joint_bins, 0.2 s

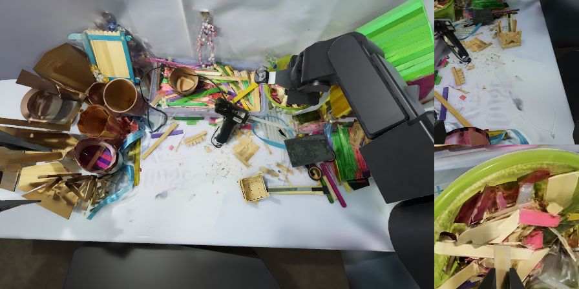R joints -76 25 83 -45 -24 60 39, 623 -236 111, 29 -4 -96, 96 6 29, 9. L joints 27 -71 -40 101 58 -58 -6, 320 229 219, 13 -93 -35, -99 -14 0, 86. Camera 314 -85 603, 27 3 -96, 15 -99 1

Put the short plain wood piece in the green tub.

128 128 128 128 128 128 128 12 128 128 128 128 128 128 128 219
